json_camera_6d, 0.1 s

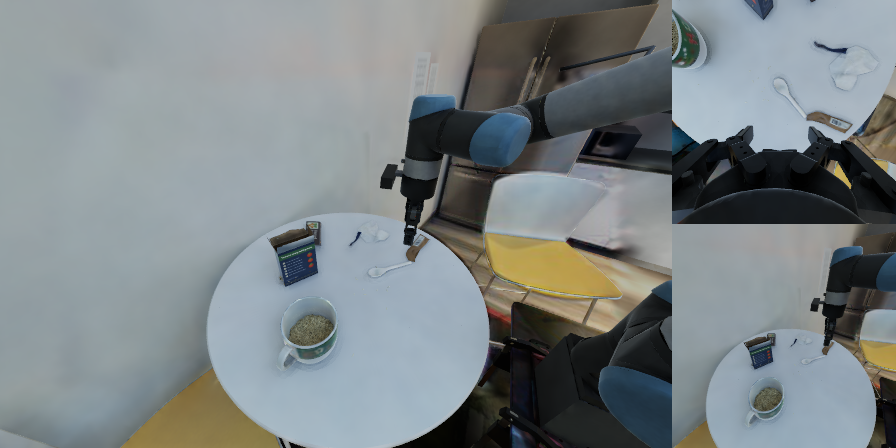R 188 20 579, 3 83 55, 34 -53 78, 85. Camera 516, -4 -83 -56
{"arm": {"position": [0.188, 0.020, 0.579], "rotation": [-0.941, -0.161, 0.297, 0.336, -0.528, 0.780], "gripper": 0.085}}

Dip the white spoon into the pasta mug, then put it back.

{"arm": {"position": [0.179, 0.065, 0.638], "rotation": [-0.999, 0.045, -0.006, -0.030, -0.547, 0.836], "gripper": 0.085}}
